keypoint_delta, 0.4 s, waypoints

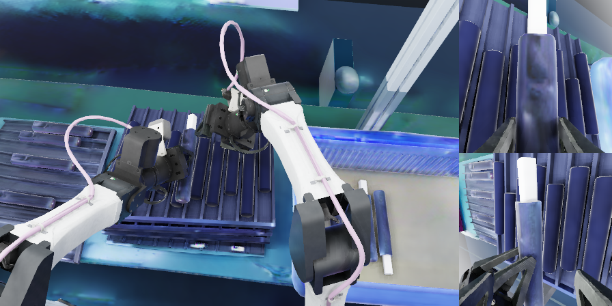R -25 727 411, -58 80 14, 80 60 -8, 62. L -90 782 388, 45 66 61, 84 -55 -2, 31. Camera 1051, 2 89 46, 100 -2 0

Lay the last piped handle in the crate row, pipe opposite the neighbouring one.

R497509508498500500507503499 L505502498489511496541478497
